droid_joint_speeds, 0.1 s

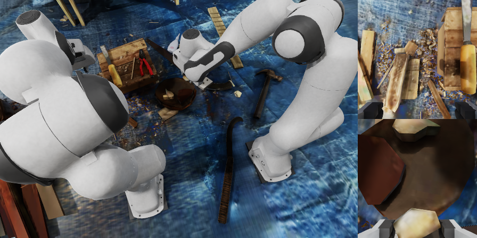R joints 9 23 22 -129 -13 149 -29, 456 -22 105, -2 2 -100, 91 41 -1, 45. L joints 10 -9 10 -136 1 131 53, 460 468 297, 6 1 -100, 18 -98 0, 75. Camera -132 171 970, 39 -9 -92, -25 -97 0

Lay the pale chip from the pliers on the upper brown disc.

[0.09, 0.15, -0.11, 0.04, -0.06, 0.11, 0.06, 0.48, 0.00, 0.00, 0.00, 0.00, 0.00, 0.00, 0.00, 0.00]
